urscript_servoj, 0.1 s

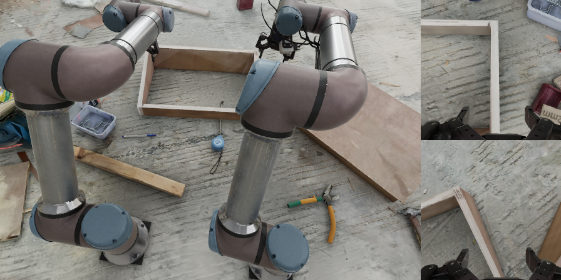R joints 81 -61 71 -101 -88 -171, 712 -210 204, 2 4 -100, -31 -95 -4, 87. L joints 87 -56 72 -103 -90 -7, 710 332 145, -3 0 -100, -7 100 0, 87. Camera -141 -34 920, 53 4 -85, 11 -99 3
servoj([1.4111, -1.0619, 1.2323, -1.7593, -1.5338, -2.9768]) # right
rq_move(0) # right
servoj([1.5128, -0.9843, 1.2550, -1.8014, -1.5750, -0.1152]) # left
rq_move(2) # left

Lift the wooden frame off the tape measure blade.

servoj([1.4722, -0.9506, 1.1645, -1.7755, -1.5641, -3.1956]) # right
rq_move(0) # left
